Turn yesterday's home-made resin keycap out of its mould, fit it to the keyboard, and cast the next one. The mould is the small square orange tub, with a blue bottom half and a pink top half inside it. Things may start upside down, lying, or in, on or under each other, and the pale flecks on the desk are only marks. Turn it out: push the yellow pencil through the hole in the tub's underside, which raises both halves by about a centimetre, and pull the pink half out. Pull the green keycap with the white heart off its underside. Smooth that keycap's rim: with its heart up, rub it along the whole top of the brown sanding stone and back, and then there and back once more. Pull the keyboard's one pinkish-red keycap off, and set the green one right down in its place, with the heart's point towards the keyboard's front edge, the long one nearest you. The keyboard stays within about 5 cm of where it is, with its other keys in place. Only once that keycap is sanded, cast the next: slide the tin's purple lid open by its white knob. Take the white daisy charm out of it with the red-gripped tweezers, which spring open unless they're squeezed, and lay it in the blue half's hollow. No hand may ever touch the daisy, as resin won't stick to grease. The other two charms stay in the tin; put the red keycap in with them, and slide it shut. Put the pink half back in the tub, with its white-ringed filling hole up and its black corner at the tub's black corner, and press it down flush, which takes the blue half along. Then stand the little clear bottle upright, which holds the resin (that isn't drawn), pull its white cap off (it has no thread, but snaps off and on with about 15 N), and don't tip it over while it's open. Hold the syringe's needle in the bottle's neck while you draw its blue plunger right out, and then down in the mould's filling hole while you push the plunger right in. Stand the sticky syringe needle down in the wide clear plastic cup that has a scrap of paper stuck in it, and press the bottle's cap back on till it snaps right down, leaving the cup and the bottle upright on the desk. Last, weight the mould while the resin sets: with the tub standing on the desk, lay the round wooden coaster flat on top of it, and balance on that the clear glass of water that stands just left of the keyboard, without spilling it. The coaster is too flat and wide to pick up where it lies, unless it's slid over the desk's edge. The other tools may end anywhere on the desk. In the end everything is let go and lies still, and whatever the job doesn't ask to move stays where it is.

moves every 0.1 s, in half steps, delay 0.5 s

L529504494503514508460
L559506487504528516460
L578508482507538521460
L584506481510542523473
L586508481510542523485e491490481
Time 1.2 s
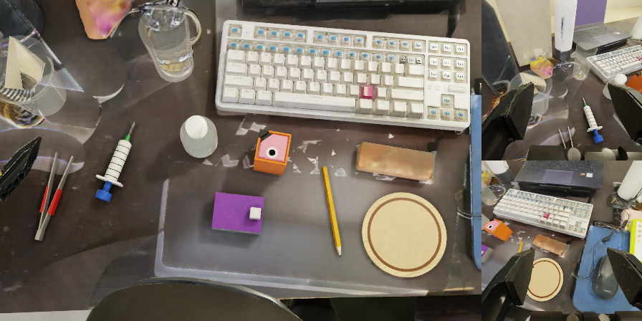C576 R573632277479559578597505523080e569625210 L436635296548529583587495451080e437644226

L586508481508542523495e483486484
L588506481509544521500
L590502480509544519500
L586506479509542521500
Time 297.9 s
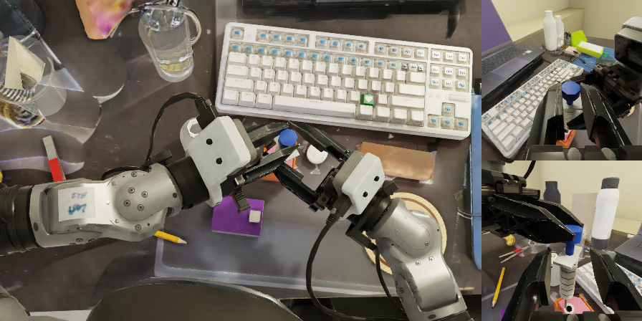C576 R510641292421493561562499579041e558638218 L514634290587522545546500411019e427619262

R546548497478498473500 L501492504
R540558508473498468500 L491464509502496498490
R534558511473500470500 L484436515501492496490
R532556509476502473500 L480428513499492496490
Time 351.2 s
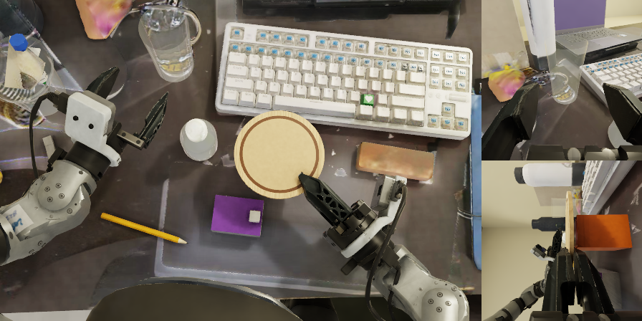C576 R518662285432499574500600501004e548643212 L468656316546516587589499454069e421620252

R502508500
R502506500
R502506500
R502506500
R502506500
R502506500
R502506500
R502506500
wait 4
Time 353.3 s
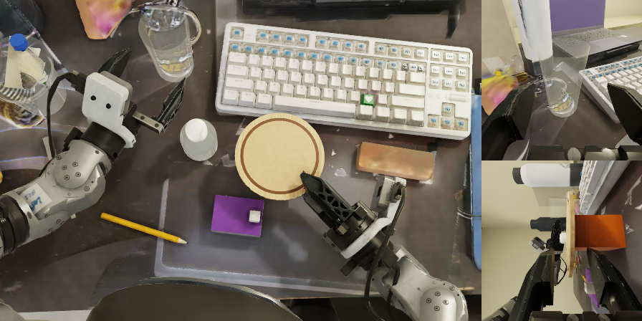C576 R519663285432499574500600501035e548643213 L472658323547516587588500452079e426623257

R555492447504498489500 L497498507
R544472467515496480500 L499496504
R536462484520494469500 L501496504
R528454496524492460500 L501494504
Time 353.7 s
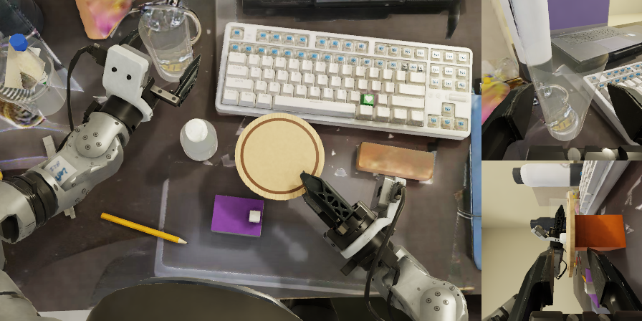C576 R519663285432499574500600501035e548643212 L477661332547517587588500452079e432627261

R528454500524494458500 L501494504
R526458500524494456500 L501496504
R528458500524494458500 L501496504
R528456500524494456500 L501494504
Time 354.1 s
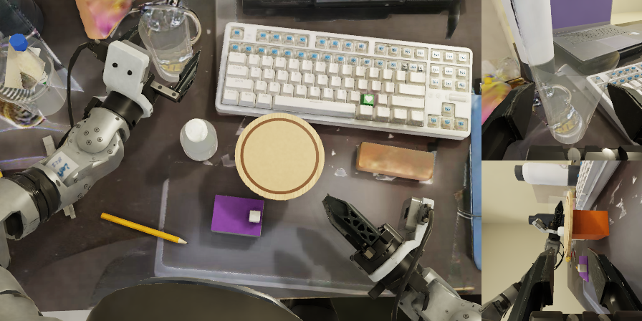C576 R527662277431503572508600504035e553639207 L476661333546517587588501453079e433627262

R529456502524494456500 L501494504
R529456502524494456500 L501494504
R531458501524494456500 L501494504
R531458501524494456500 L501494504
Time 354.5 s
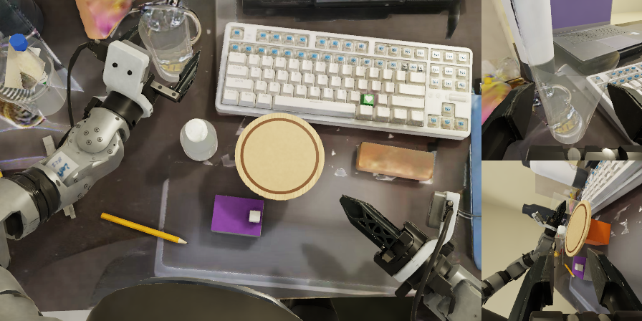C576 R531655277429510569530594518035e558635205 L476661333546517587588500453079e433627262

R531456501526494456500 L501496504
R531454501526494458500 L502496502
R531456501526494458500
R533454501526494456500
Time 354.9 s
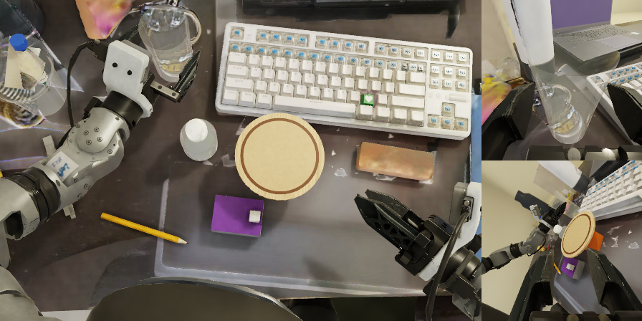C576 R535648277429519568550581531035e562630203 L476661333546517587588500453079e433627262

R533456501526494456500
R533456501526494456500
R533456503525494454500
R531456503524496456500
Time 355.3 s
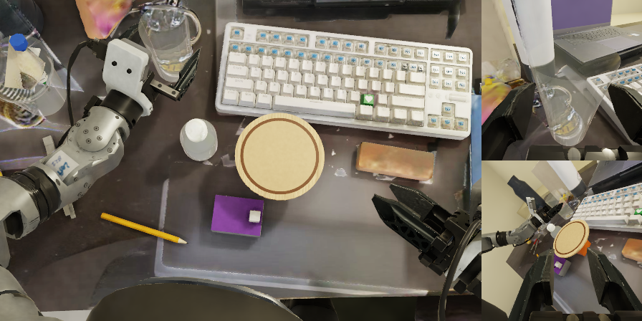C576 R540642276431527567566562543035e566625202 L476661333546517587588500453079e433627262

R527460504523496462500e506486497
R525466502520498469500e504492497
R519478503513500478500
R516482502509500482500
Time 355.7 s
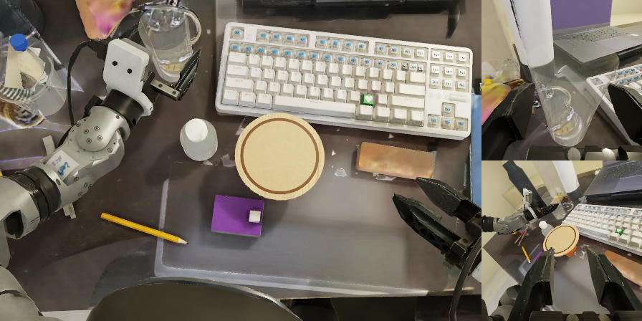C576 R544636276434533568574542552035e568621201 L477661333546517587588500453079e433627262

R516484502509500482500
R518482501511500480500
R518480501511500478500
R518480501511498478500
